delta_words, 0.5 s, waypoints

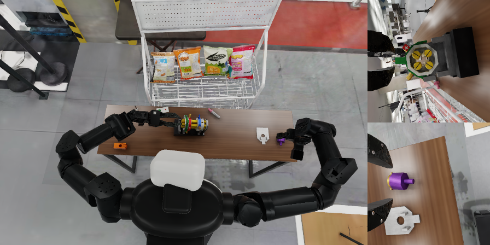R 565 1232 356, 3 98 17, -98 0 20, 58. L -34 1147 435, 93 36 4, 3 -19 98, 23. Camera 1327, -1 94 35, 100 1 0

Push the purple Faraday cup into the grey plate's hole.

R right 8 down 53 away 9 cw 1 open 1 L right 0 tipaway 0 open 1
